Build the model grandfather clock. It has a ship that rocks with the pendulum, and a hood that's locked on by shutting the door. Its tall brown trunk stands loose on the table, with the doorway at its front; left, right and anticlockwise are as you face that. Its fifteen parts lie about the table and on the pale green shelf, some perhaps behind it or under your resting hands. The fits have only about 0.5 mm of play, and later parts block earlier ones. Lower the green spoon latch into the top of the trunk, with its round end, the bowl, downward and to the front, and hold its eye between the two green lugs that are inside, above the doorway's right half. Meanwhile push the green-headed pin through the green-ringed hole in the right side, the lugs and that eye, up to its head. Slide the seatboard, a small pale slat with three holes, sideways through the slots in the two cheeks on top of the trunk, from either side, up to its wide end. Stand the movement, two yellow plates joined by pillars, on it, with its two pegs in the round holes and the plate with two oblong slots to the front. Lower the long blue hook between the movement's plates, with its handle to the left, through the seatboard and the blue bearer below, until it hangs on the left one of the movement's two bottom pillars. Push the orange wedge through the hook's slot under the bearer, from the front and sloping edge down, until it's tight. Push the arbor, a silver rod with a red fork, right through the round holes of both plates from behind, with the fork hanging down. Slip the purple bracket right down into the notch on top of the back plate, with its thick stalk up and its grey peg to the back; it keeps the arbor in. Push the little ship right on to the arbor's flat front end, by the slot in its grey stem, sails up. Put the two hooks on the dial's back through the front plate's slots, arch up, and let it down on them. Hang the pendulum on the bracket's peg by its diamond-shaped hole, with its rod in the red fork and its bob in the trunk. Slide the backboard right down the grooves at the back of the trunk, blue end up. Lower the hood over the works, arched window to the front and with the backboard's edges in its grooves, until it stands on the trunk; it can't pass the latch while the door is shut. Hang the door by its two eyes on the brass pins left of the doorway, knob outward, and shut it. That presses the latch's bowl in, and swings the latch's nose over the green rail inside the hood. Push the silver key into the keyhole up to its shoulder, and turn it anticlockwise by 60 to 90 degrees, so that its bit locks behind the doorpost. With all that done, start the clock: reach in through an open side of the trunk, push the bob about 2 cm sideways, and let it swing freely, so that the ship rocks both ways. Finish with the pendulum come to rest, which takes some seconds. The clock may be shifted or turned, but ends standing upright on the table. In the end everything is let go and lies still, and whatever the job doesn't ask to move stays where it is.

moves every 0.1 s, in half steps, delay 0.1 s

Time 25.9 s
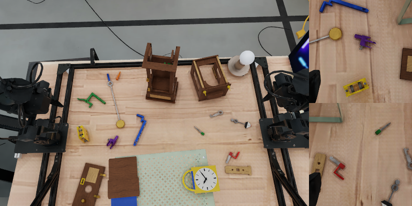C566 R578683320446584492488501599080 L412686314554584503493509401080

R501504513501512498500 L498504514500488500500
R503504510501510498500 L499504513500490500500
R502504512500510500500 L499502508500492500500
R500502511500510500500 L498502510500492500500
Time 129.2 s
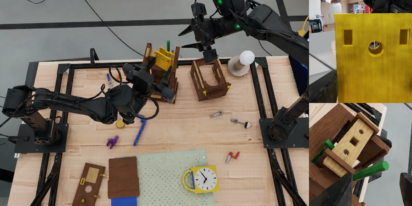C566 R513666378419558507471449581034 L501668359546491589589510455052

L489484558500460494490
L490490556500462494490
L491496548500466496490
L493500538499474497490
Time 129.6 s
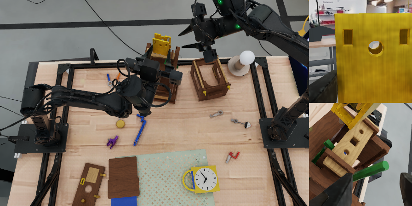C566 R513666378419558507471449581034 L500666370523489597597507478052

L496510520501486498490
L500518506
L499522502
L499516502
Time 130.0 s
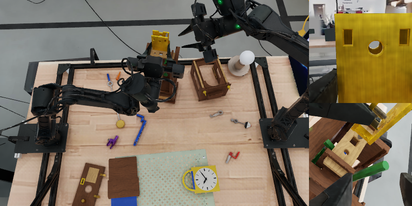C566 R513666378419558507471449581034 L499669374514489598599506487052

L499514502
L500512500500498500490
L499510502
L501510503
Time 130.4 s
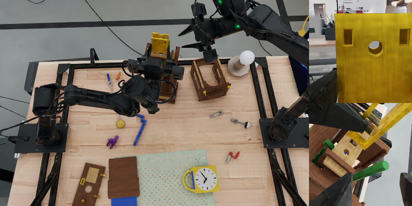C566 R513666378419558507471449581034 L499671374513489598599505487052

L502510501
L500508500
hold
hold
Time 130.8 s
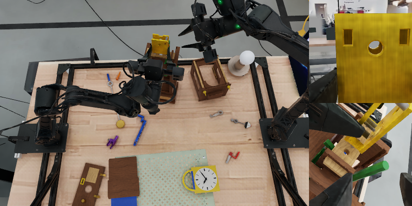C566 R513666378419558507471449581034 L499672375513489599599506488052

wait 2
L500502500498500499490
hold
L500506500
L500508500
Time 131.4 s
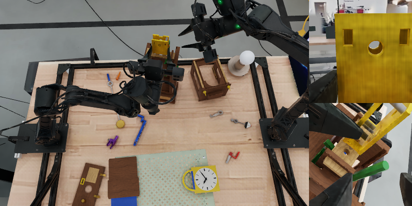C566 R513666378419558507471449581034 L499673375513489599599505488052

L500510500
L500512500
L501512498
L501510498
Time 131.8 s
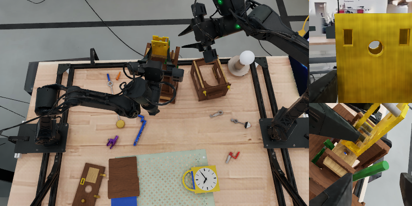C566 R513666378419558507471449581034 L499675375513489599599505488052

L502510501
L499510502
L500510500
L500506500
